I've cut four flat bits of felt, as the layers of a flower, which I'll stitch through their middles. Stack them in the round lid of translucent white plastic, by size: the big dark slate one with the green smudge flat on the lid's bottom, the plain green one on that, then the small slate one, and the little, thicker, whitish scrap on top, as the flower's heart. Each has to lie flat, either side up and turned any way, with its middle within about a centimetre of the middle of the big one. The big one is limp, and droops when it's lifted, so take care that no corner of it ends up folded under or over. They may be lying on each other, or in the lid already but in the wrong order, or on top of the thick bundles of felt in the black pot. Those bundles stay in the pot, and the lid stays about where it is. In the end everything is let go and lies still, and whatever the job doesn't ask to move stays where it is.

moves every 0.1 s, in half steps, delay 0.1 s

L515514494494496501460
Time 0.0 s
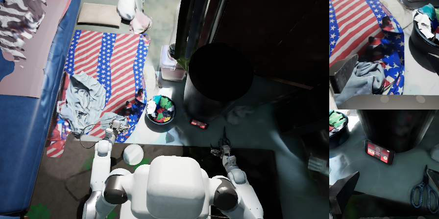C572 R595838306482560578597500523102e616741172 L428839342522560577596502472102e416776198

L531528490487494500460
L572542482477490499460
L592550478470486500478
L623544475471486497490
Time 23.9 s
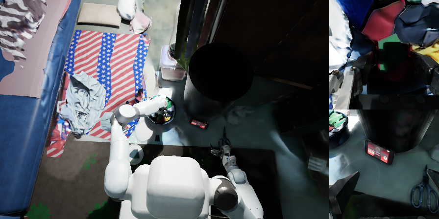C572 R595838306482560578597500523102e616741172 L495875360500600501595500469060e445739318

L499506498e511494503
L499506498e514492504
L496502502
L496500502501500502472
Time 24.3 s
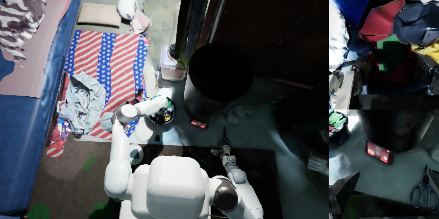C572 R595838306482560578597500523102e616741172 L496876360500600501595500469060e446739319

L500500500500500500472
L500500500500500500480
L500500500500500500488
L498500501500500500488
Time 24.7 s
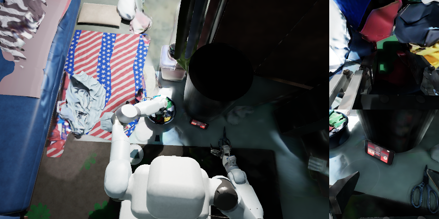C572 R595838306482560578597500523102e616741172 L496876360500600501595500469044e446738319

L498500501500500500488
L500494500
L500488500
L500486500
L502486499
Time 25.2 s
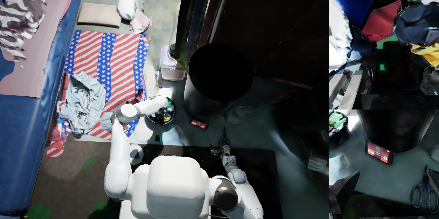C572 R595838306482560578597500523102e616741172 L495874360500600501595501469044e446737319

L502486499
L502484499
L502484499e502480508
L502484499e504478507
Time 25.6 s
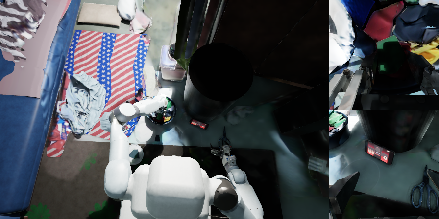C572 R595838306482560578597500523102e616741172 L495872360500600501595500469044e444735320

L499486498
L503486496
L499486498
L500492500
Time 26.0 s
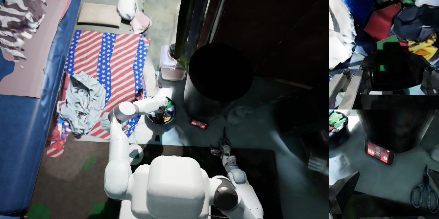C572 R595838306482560578597500523102e616741172 L495869360500600501595500469044e444732321

hold
hold
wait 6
L498478496
L497458495
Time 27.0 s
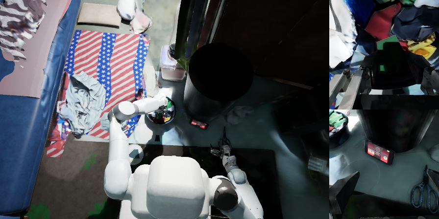C572 R595838306482560578597500523102e616741172 L495867360500600501595500469044e443730321

L482440475501496502490
L469434451501492502490
L451470417498490501490
L443508397498488501490
